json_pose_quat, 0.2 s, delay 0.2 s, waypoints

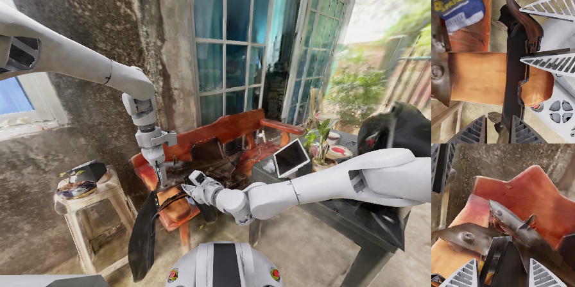R 333 158 66, 74 58 -34, 67 -64 37, 51. L 292 261 111, 6 -1 -100, -74 -67 -4, 24. Base. Camera -239 23 548, 89 1 -45, 0 -100 -2
{"right": {"position": [0.333, 0.158, 0.066], "rotation": [0.074, -0.703, -0.418, -0.570], "gripper": 0.051}, "left": {"position": [0.292, 0.261, 0.111], "rotation": [0.008, -0.914, 0.403, -0.031], "gripper": 0.024}, "base": [0.000, 0.000, 0.000]}

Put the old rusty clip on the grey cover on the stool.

{"right": {"position": [0.333, 0.157, 0.066], "rotation": [0.076, -0.706, -0.416, -0.568], "gripper": 0.045}, "left": {"position": [0.282, 0.247, 0.091], "rotation": [0.005, -0.907, 0.421, -0.013], "gripper": 0.025}, "base": [0.000, 0.000, -0.001]}
